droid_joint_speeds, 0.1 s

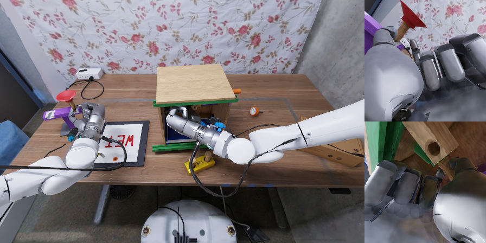R joints 18 -46 -126 -114 -156 -18 41, 514 54 213, 90 14 42, 15 -99 1, 14, tips -54 -152 226, -54 -174 228, -20 -142 134, -1 -145 130, 17 -145 120. L joints 46 73 55 -111 140 13 -50, 533 455 152, 43 83 34, 88 -48 5, 31, tips -76 147 216, -76 188 216, -35 150 115, -16 152 116, 7 157 113. Camera 42 28 609, 68 1 -74, 0 -100 -1

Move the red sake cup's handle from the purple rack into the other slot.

[0.00, 0.00, 0.00, 0.00, 0.00, 0.00, 0.00, 1.00, 0.000, 0.000, 0.000, 0.000, 0.000, 0.000, 0.000, 0.000, 0.000, 0.000, 0.000, 0.000, 0.000, 0.000, 0.000, 0.24, -0.06, -0.27, 0.14, 0.22, 0.01, 0.19, 0.65, 0.000, 0.000, 0.000, 0.000, 0.000, 0.000, 0.000, 0.000, 0.000, 0.000, 0.000, 0.000, 0.000, 0.000, 0.000]
